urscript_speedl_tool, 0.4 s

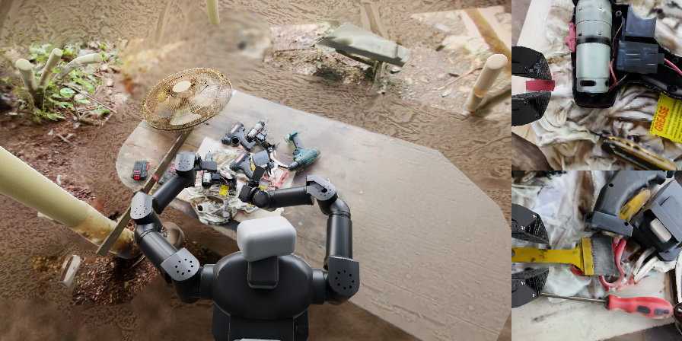R -7 1324 566, 15 94 31, 90 1 -44, 33. L -337 1326 644, -10 99 -1, -1 -1 -100, 14. Camera 1341, -1 88 48, 100 1 0

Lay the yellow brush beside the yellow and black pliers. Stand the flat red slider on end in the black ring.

speedl(in_tool([0.032, 0.031, -0.062, -0.02, 0.02, -0.01]), a=5) # right
rq_move(203) # right
speedl(in_tool([0.014, -0.015, -0.110, 0.10, 0.12, 0.02]), a=5) # left
rq_move(231) # left
